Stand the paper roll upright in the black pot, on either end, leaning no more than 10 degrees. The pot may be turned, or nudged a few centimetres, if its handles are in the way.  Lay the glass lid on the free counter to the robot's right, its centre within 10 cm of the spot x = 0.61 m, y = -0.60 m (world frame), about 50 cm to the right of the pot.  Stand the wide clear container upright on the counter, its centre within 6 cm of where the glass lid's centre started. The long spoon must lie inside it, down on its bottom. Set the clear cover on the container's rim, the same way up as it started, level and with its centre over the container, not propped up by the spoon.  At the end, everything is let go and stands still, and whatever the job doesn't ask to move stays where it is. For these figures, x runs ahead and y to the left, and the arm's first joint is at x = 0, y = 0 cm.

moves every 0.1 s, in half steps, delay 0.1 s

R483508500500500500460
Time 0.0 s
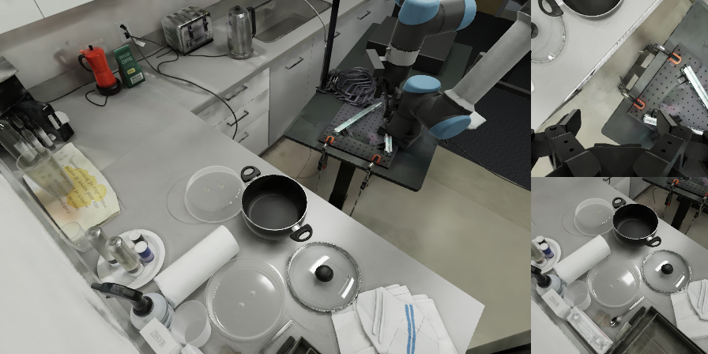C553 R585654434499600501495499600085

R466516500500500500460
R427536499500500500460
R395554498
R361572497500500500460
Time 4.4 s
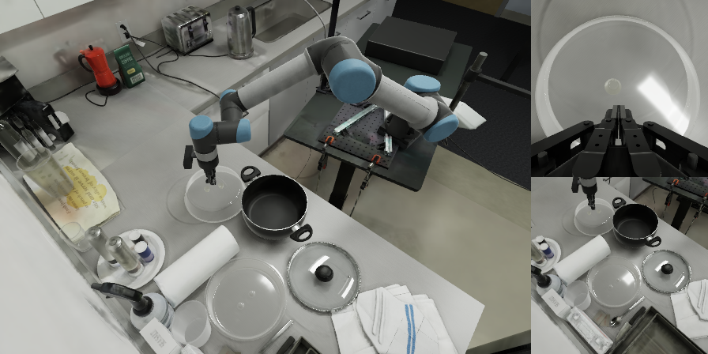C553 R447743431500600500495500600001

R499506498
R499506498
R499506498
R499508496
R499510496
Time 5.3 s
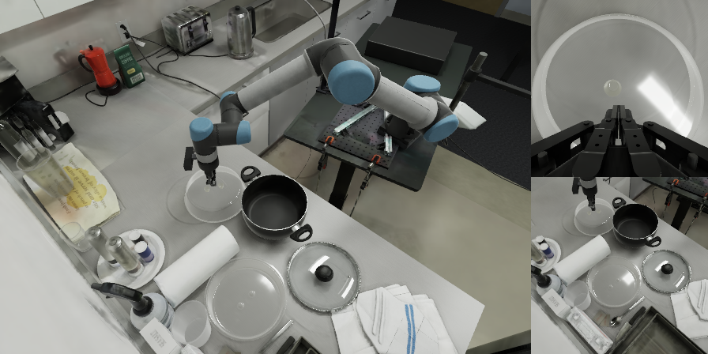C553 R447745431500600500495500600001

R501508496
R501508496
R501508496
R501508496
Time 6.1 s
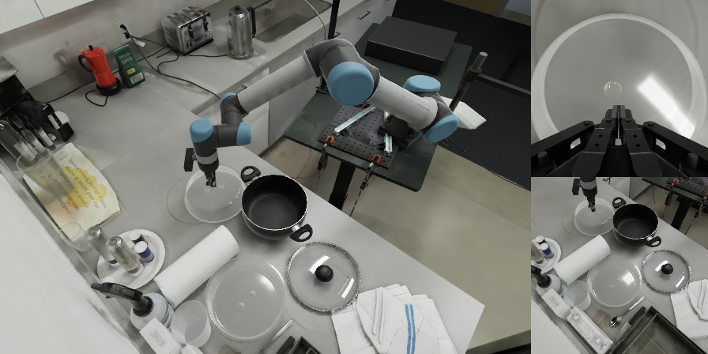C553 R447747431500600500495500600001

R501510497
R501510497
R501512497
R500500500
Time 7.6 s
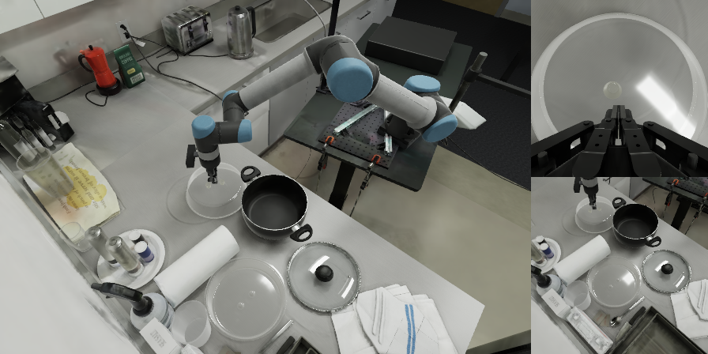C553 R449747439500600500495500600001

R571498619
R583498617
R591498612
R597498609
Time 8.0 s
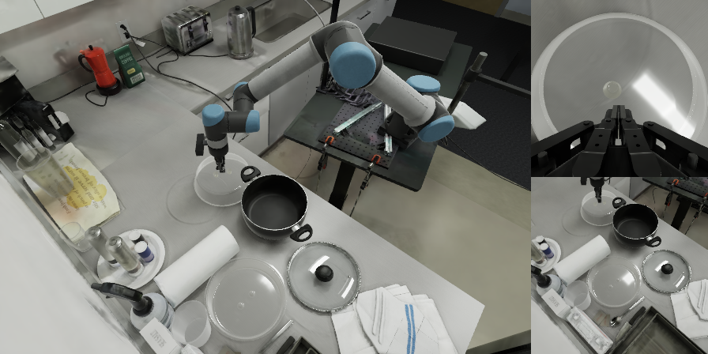C553 R457747453500600500495500600001

R600496606
R599496604
R588496589
R575498577
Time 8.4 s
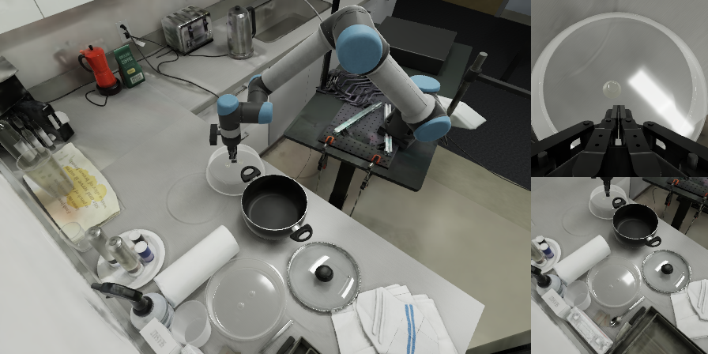C553 R468747466500600500495500600001

R553498553
R533498533
R519496518
R510496509
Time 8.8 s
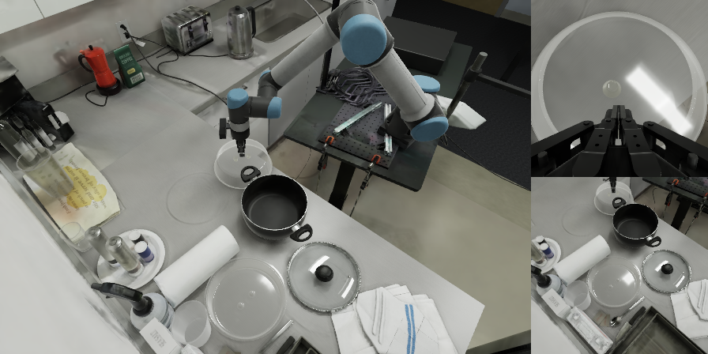C553 R474747472500600500495500600001

R506496504
R503496503
hold
hold
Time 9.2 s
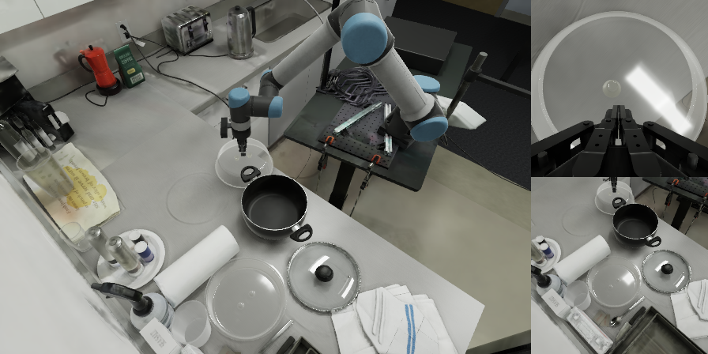C553 R475747473500600500495500600001

hold
hold
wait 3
R501482496500500500540
R502464493500500500540
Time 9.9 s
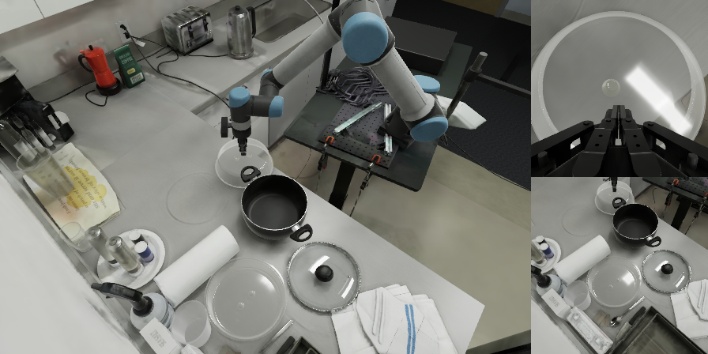C553 R475746473500600500495500600001

R511424479500496500540
R519390465500492500540
R538370433499482503540
R555358406499474504540
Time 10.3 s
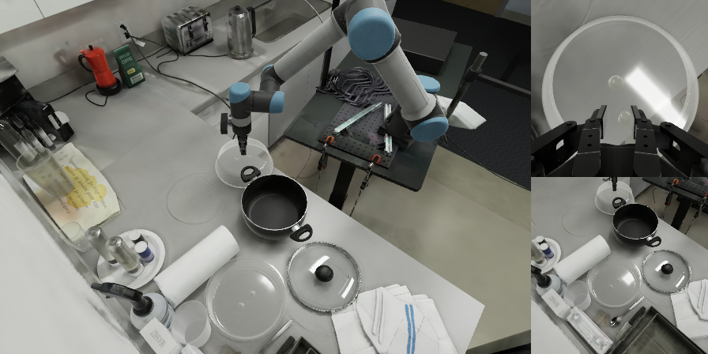C553 R477734469499600500492500600041

R573378372500460506529
R589398347498450507529
R599432328499440509521
R608458316499434509507
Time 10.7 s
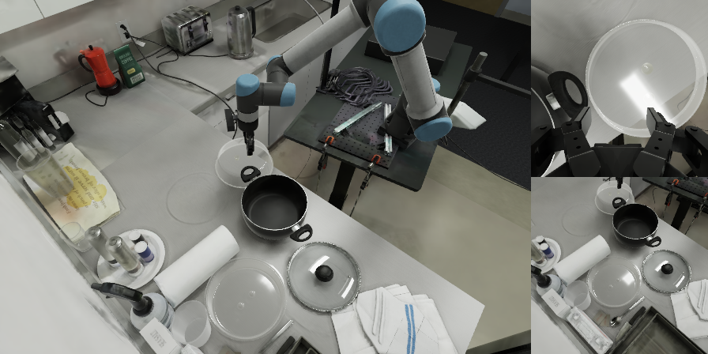C553 R486721452496600499473500596070

R610478311499428509500
R612490309500426511500
R613496306500424511500
R613498306500424511500
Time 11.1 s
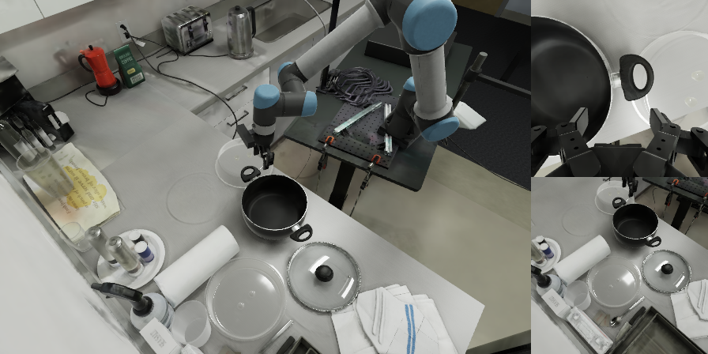C553 R497719432493600498449498586070

R615498305500422511500
R615498305500422511500
R615498305498422511500
R615500305498422511500
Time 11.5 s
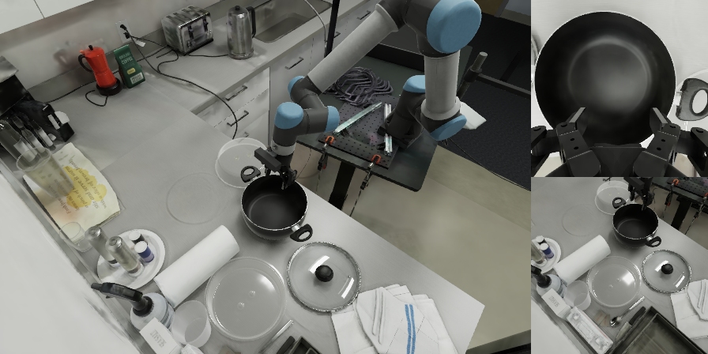C553 R510719409489599495424495565070

R615500305498424511500
R615500305500424511500
R615506305500428511500
R612510304500430511500
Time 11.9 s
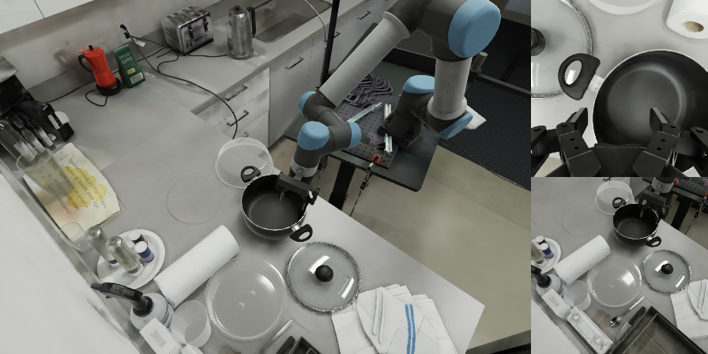C553 R524718386487599490408491538070

R611528307499436509500
R608546310499442509500
R601568325500456506500
R591584341499466504500
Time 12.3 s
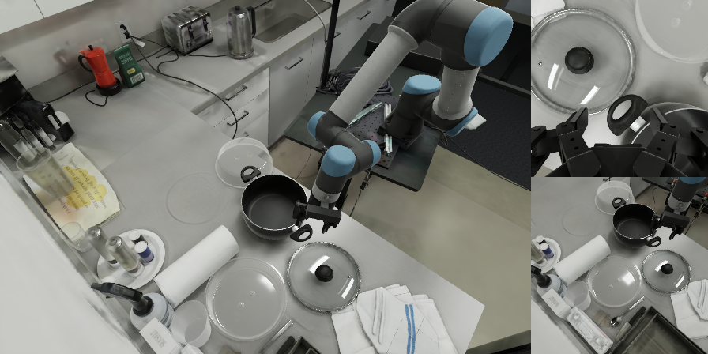C553 R537722363486598486402488513070

R573582373501478502500
R556576403501486502500
R536556436500492500500
R522538462
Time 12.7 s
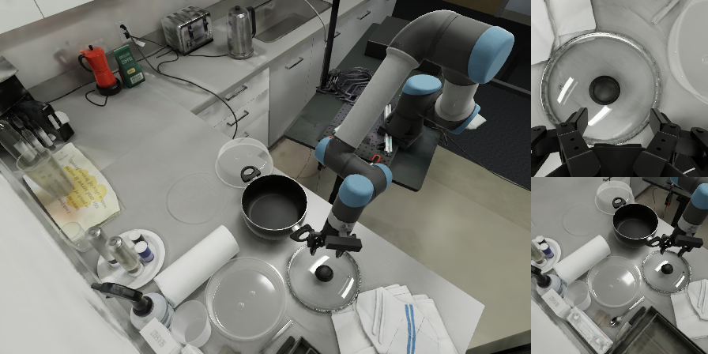C553 R545731348486598485401486504070

R511524479
R507514489
R504510492
R502506495
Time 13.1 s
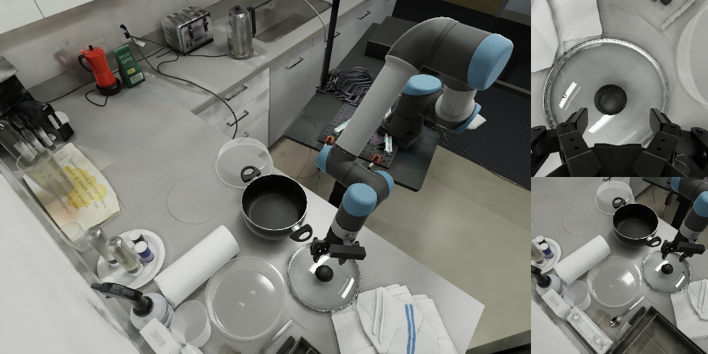C553 R546733346486598485401486503070

R501506497
R501504497
hold
hold
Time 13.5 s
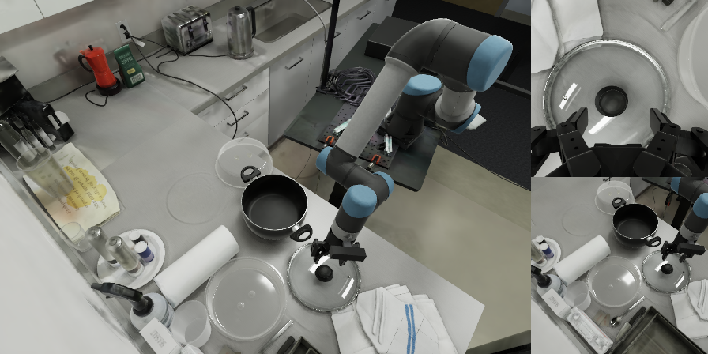C553 R547734345486598485401487503070

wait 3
R500518500
R500536500
R501574497
R501606497
R501610497
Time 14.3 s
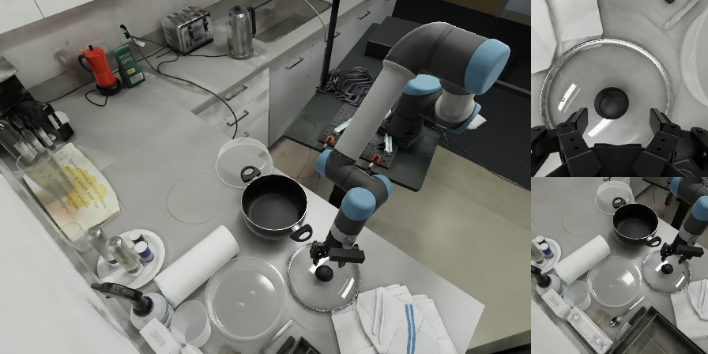C553 R546739345486598484401487503070

R502606499
R502576499
R503550501
R501528502
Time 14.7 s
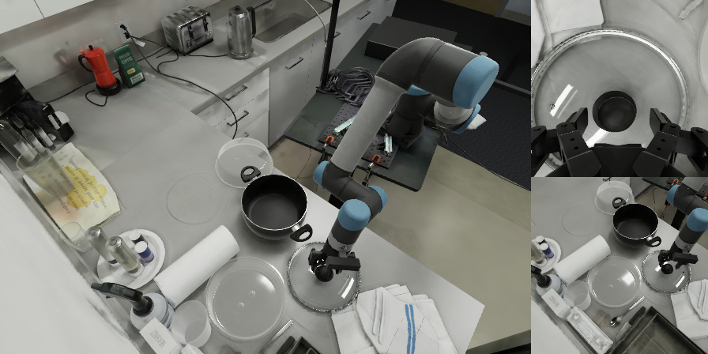C553 R547751345486598484401487503070

R500514500
R500508500
hold
hold
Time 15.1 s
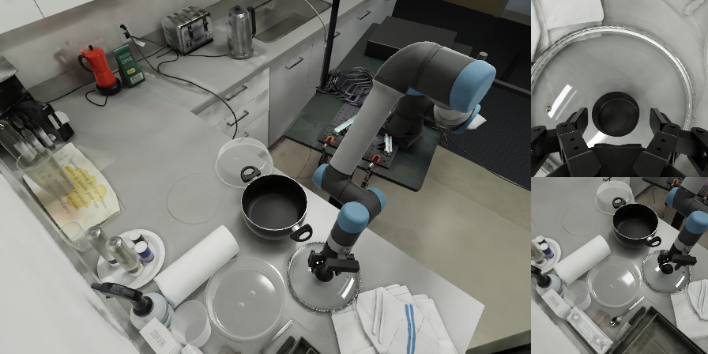C553 R547752345486598485401487503070

hold
hold
hold
R500498500500500500460
R500498500500500500460
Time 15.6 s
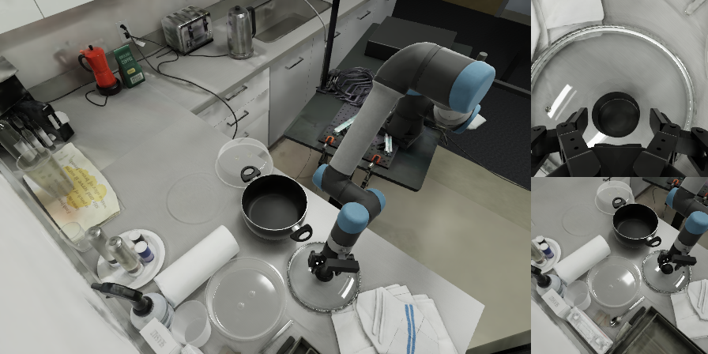C553 R547753345486598485401487503070

R500498500500500500460
hold
R500498500500500500460
R501496502500500500460
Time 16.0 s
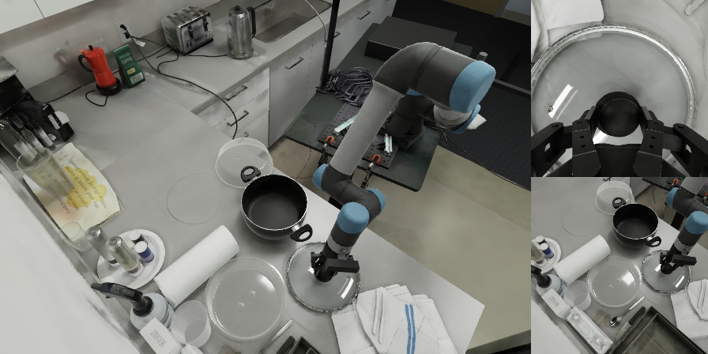C553 R547752345486598484401487503046

R501498502500500500460
R501498502500500500460
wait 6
R503478497
R505460492
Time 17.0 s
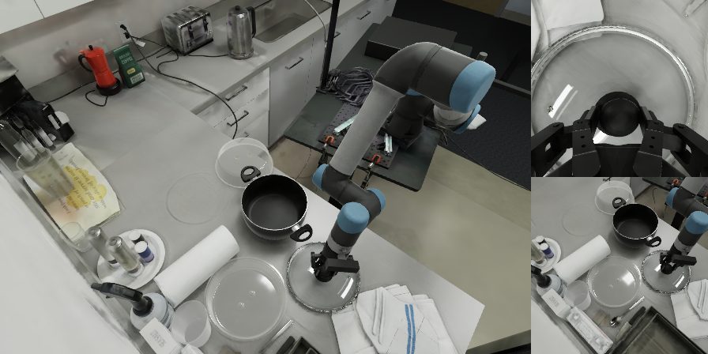C553 R547752345486598484401487503046

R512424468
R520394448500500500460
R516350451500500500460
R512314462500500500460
